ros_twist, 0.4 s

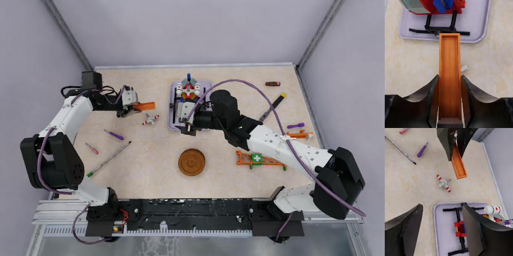R 271 47 243, 27 93 -26, 88 -13 45, 58. L 374 220 166, 32 -79 -52, -93 -16 -33, 29. Camera -114 -18 855, 49 2 -87, 0 -100 -2

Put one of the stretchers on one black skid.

right_twist: {linear: {x: 0.001, y: 0.001, z: 0.003}, angular: {x: 0.01, y: 0.01, z: -0.01}}
right_gripper: {position: 0.059}
left_twist: {linear: {x: -0.090, y: -0.086, z: 0.041}, angular: {x: -0.04, y: -0.14, z: -0.38}}
left_gripper: {position: 0.000}
